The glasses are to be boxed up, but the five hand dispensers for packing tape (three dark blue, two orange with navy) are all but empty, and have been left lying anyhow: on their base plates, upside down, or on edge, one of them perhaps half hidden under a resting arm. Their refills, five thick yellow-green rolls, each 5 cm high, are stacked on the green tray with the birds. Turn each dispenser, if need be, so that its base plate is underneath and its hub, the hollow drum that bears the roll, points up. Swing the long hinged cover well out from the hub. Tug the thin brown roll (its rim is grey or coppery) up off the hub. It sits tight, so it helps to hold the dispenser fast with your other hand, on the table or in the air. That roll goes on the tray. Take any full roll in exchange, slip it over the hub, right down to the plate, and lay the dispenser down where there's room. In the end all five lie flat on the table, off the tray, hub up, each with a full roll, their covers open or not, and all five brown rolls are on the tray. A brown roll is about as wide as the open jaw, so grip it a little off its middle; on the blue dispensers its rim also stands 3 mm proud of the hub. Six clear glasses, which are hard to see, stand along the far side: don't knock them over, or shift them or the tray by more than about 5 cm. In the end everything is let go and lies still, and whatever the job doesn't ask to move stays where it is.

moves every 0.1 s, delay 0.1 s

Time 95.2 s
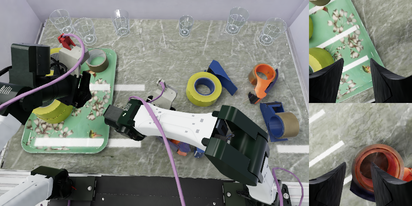C566 R505669311540570560584498446042 L446636321531576557588499453046

R500507502499503501500
R501506501
R502505501
R502504501
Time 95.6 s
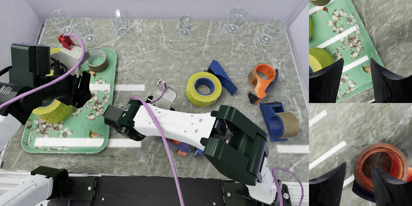C566 R504670312539570560584500445042 L446636321531576557588499453046

R501503501498501500460
R501502501498501500460
R501501501498501501471
R500501501499501501486
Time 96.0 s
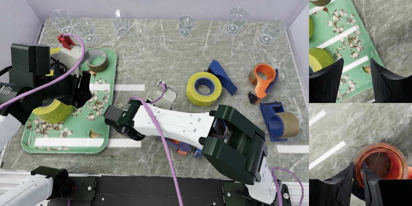C566 R505671312540570559583499445015 L446636321531576557588500453046

R500501501499500501486
R500501500499500501486
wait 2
R500489500499497501490
R499478500499494501490
R497469503499486500490
R495460505500478500490
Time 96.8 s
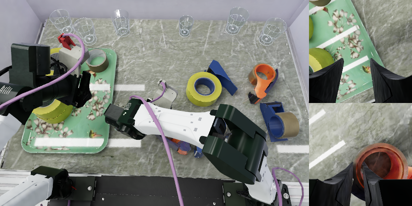C566 R505671312540571558584498445015 L446636321531576557588500453046

R489456512501472501490
R484456518502469502490
R478463524503468502490
R476471526503468501490
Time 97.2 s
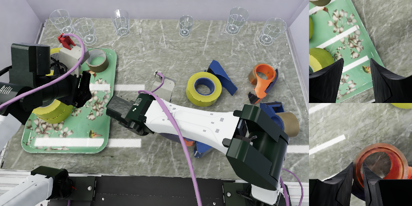C566 R503663315526573563593498464015 L446636321531576557588500453046

R474476526503467500490
R471476526504467501490
R469474527505466503490
R468471528506466504490
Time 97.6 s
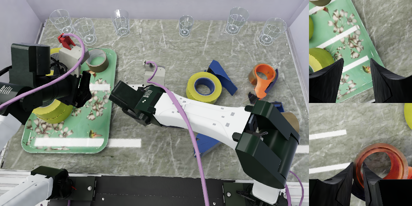C566 R499663322510575565599495491015 L446636321531576557588500453046

R468469529506466505490
R467467530506466506490
R467467531507466506490
R465467532507466507490
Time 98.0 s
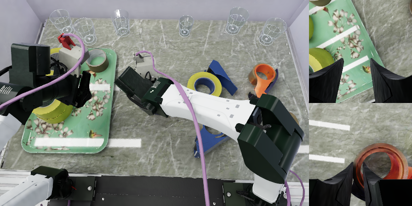C566 R495662330492577563598495518015 L446636321531576557588500453046

R463467533508466508490
R460467535508466509490
R461472537508465508490
R464477537508465507490
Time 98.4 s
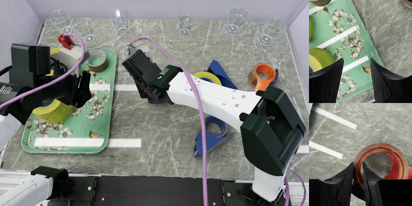C566 R490660337473578557590499544015 L446636321531576557588500453046

R468480536508465507490
R471481534508465507490
R479484525508465508490
R488488517509465508490
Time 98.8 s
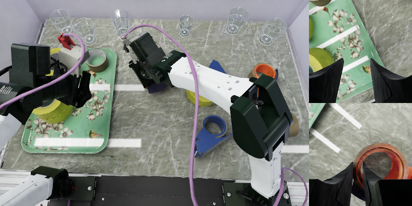C566 R488662347457578545575502567015 L446636321531576557588500453046

R495494506508465508490
R496499501508466508490
R493498498508472507490
R488498499508475507490
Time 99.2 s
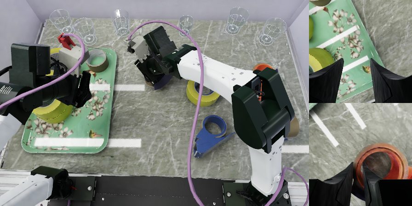C566 R492666349446578531555505583015 L446636321531576557588500453046

R483496501509478508490
R483498502508479508490
R485499503508482507490
R486495504508486507490
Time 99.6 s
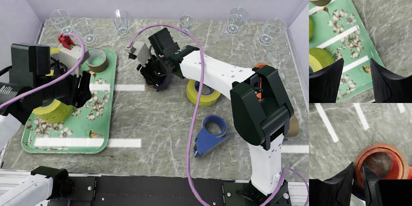C566 R492669348440577522540505592014 L446636321531576557588500453046

R485494505507489507490
R485497504506492506490
R486499503506493506490
R487501503505494505490
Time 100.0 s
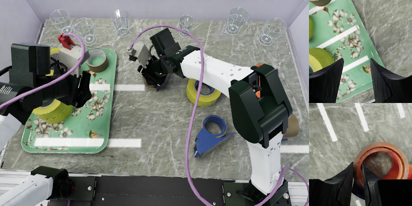C566 R491670348437575519534504594014 L446636321531576557588500453046

R488501501504495505490
R489500501504495505490
R490500500503496504490
R490500500503496504490
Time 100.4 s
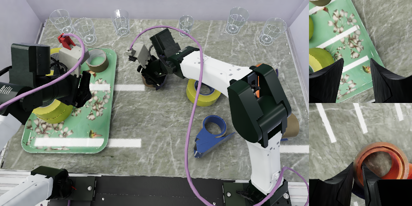C566 R491670349436574520532503595014 L446636321531576557588500453046

R490500500503496504490
R490500499503496504490
R491500499503496503490
R493500499502497502490
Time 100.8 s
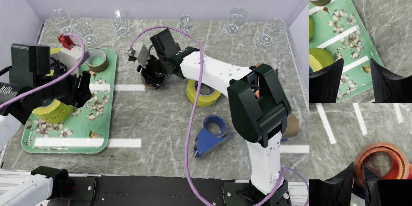C566 R490670349435573520531502595014 L446636321531576557588500453046

R494501498501497501490
R495501498
R496501498
R497501499
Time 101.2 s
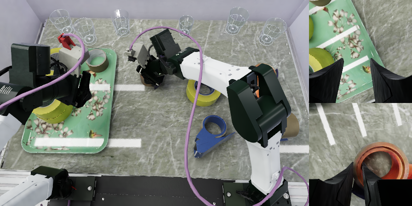C566 R489670350433572520529501596014 L446636321531576557588500453046

hold
hold
hold
R496493504502500502529 L509506509502506497540
R492485507504499505529 L517512518505511494540
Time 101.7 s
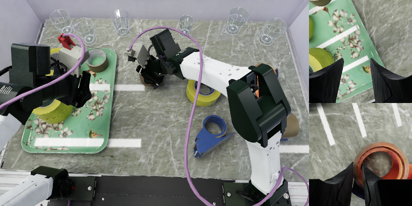C566 R489670350433571520529501596014 L446636321531576557588500453051

R492485507504500505527 L526519527508518491530
R493481506504500505500 L531519532510522488500
R494480505504500504500 L534514536513525487500
R495482504503500504500 L535509539516525485500
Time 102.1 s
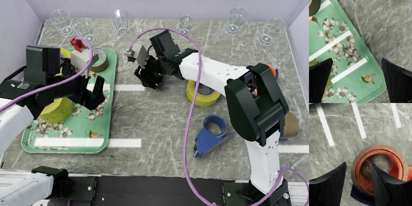C566 R488671350432570520528500596042 L452645327542573553582494443086

R496469504503502503500 L536508539517526485500
R496456504502505502500 L536508538518527485500
R502447512501510501500 L536507538518527485500
R507439521501515500500 L535506536518527484500
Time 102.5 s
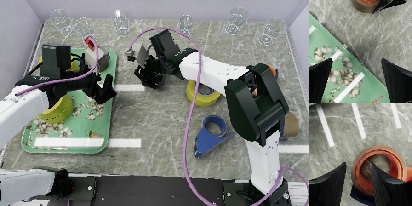C566 R488670351432570520529501596042 L461652336561563548567490427086

R515443530501519500500 L535505535518527484500
R523452534500521498500 L535502536519527484500
R530464538498522497523 L535497537520527484500
R536472542498523496523 L534491539521526484500
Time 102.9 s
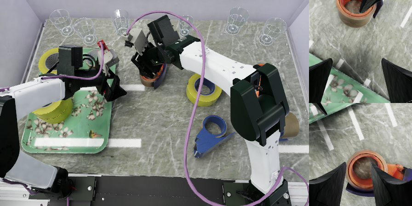C566 R488659357434570528539500592045 L470663344578552536549487414086

R536482543497523496517 L531487531519522486500
R534494536495522495500 L527487521516518489500
R529499526494518495500 L522486512513514491500
R525497520495516496500 L516483508511510493500
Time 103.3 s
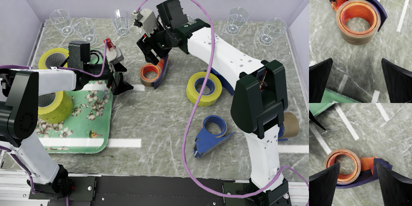C566 R495654370441571538554500584064 L476666352587540529534492406086

R522493518496514496500 L512483506508508494500
R520489518498513497500 L509483505507506496500
R518489517499512498500 L507485504505506496500
R519491514499511498500 L507486503504505497500
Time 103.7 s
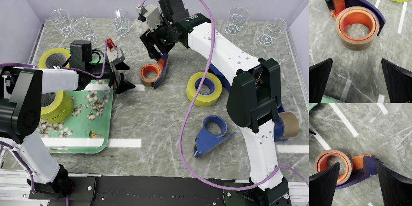C566 R499655374446573541561501579064 L478666353589536527531495405086

R517494511498510498500 L507486503504505497500
R515495511499510498500 L506489503504504497500
R514497511499510498500 L504493500502503498500
R514497510500509498500 L502498499
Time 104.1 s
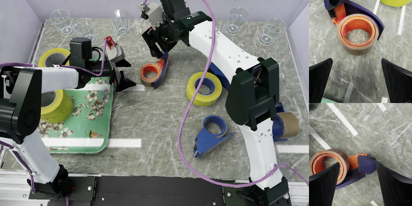C566 R501656376448575542564502576064 L480663354591533526528498404086

R513494509500508499500
R512491508501507499500
R511489508501507499500
R511489508501506499500
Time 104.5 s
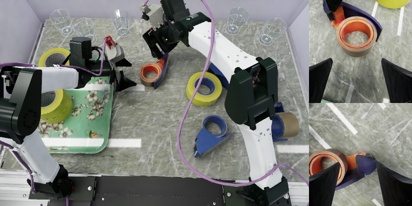C566 R501658377450575542566502575064 L480662353592532524526498404086

R510489507501506499500
R509490506501505500500
R507493504500504500500
R504495501
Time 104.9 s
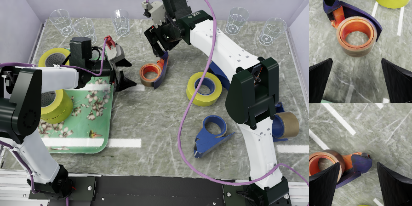C566 R503656379452575545569501572064 L480662353592532524526498404086

R500495499
R498495499
R498497499
R498497499
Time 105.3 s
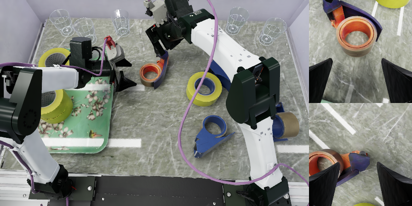C566 R505656379453576545571501571064 L480662353592532524526498404086

R498497499
R498497499
R498497499
R498497499
R498497499
R498497499
R498497499
R498497499
R499497500
R499497500
R499498500
R499497500
R499497500
R499498500 L506501505501498500500
R499498500 L512502511502495500500
R499498500 L517505512502495500500
R500498500 L519507512502495499500
R500498500 L518508511502496499500
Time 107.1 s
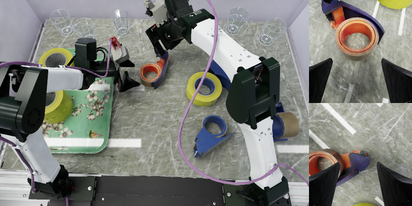C566 R505656379453576545571501571064 L484664354591533526528498404086

R500498500 L516507511502497499500
R499498500 L511503510502497499500
R500498500 L509500510503498499500
R500498500 L508498511504498498500
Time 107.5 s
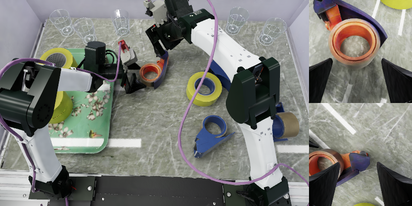C566 R504656379453576545570501571064 L489669355590534527530497405086

R500498500 L508499510504499498500
L508500508503499499500
L507500506
R500502500 L507499506502500499500
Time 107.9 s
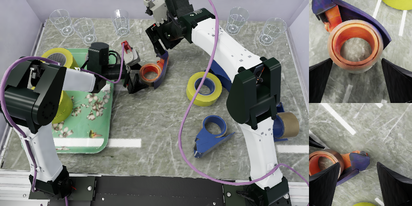C566 R504655379453575546570501571064 L491671356590534527530497405086

R500503500 L507500506
R500503500 L506500506
R500503500 L504498504
R501503500 L503495505
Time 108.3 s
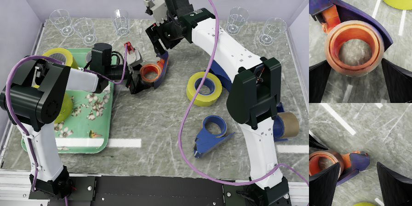C566 R504655379453575546570501571064 L492673356590534527530496405086

R500503500 L502494505503500498500
R501503500 L501494505503500499500
R500503500 L501494504
R500503500 L501494503
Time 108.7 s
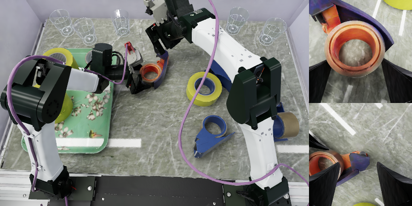C566 R504655379453575546570501571064 L493673357590534527530497405086

R500503499 L501495503
R500503500 L501496502
R501503500 L500497501
R500503500
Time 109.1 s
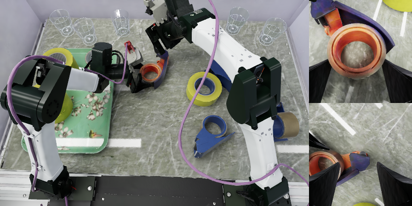C566 R504655379453575546570501571064 L493672357590533527530498405086

R500503500
R500503499
R500503500
R501503500
R500503500
R500502500
R500502499
R500502500
R501502500
R501502500
R500502500
R500502499
R500502500
R500502500
R500502500
R500502500 L501499500500500499479
R500502500 L501499500500500499479
R500502500 L500499500500500499484
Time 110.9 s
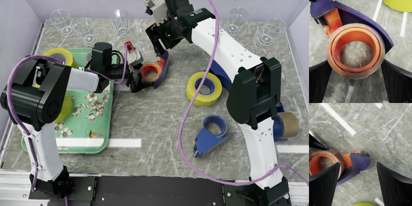C566 R504655379453575546570501571064 L493672357590533527530498405083

L500499500500500500484
R500502500 L500499500500500500484
R497509505502498500500
R494516510504496500500
R493525511505495501500
R493531510504495501500
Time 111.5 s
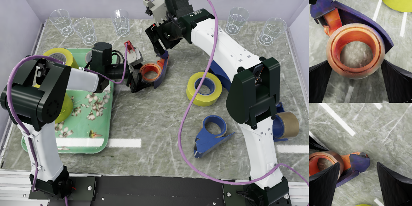C566 R504656380452575546570500572064 L493672357590533527530498405083

R501529501503496501500
R506523495503497501500
R514513488502498501500
R519494486504498502500
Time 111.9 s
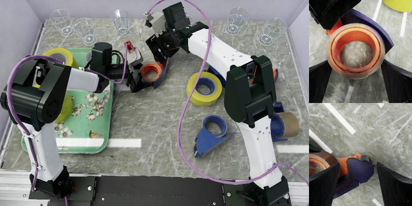C566 R505671378453577542567501574064 L493672357590533527530498405083

R521471490507498504500
R522464490508498504500
R522465496508499504500
R524472498507500504500
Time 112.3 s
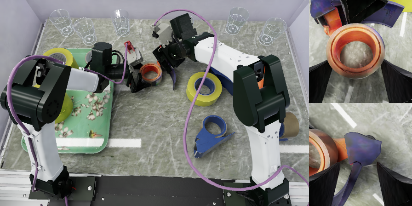C566 R511673371453579540567502574064 L493672357590533527530498405083

R518478500505500503500
R513483501503501502500
R495482505503500501500
R482483507
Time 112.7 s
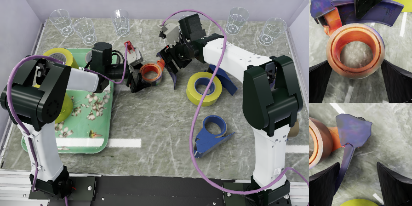C566 R516672369453578541568502574064 L493672357590533527530498405083

R473483512
R469487518502500501500
R469497517
R474503517498501499500
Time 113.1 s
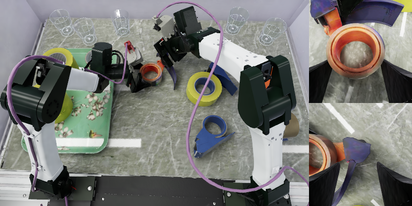C566 R509666375450575544566500575064 L493672357590533527530498405083

R484507513499502498500
R491508510500502499500
R496505504
R498501502
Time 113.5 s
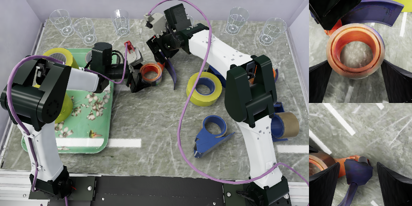C566 R504669379450575544566500575064 L493672357590533527530498405083

R497497503
R497494503
R497494503
R497494503
R497495503501501500464
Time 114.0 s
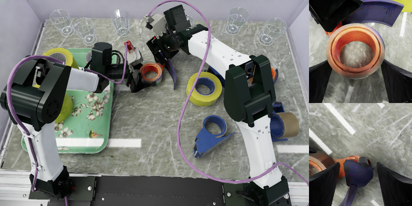C566 R504670380451575544566500575064 L493672357590533527530498405083

R499498501500501500464
R500501500500500499473
R500502498499500500483
R500502498499500500483
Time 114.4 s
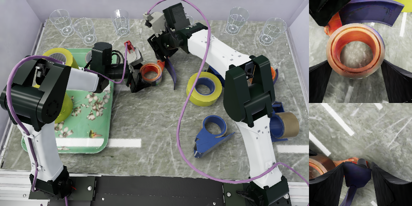C566 R504668381451575545567499574045 L493672357590533527530498405083

R500502498499500500483
R504509496498500497490
R507516494497500495490
R511522492496500493490
R513527490495500491490
R513527490495500491490 L503491504504501498490
R513527490495500491490 L505482507508502496490
R513527490495500491490 L506475508510503495490
R513527490495500491490 L508468510513504494490
R513527490495500491490 L508463510513504494490
R513527490495500491490 L509458510514504494490
R513527490495500491490 L507454509512503495490
R513527490495500491490 L506451507510503496490
R513527491495500491490 L503447505507502497490
R514526491495500492490 L501452501503501498490
R512526489494500493490 L495470495498500501490
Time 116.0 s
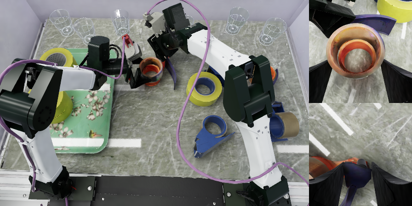C566 R504669381453575546568498574046 L493661358591530528529501404082

R510526488494499493490 L491482489495499502490
R510526488494499493490 L490486487494499502490
R510526488494499493490 L490491487494500502490
R510526488494499493490 L490499489493500503490
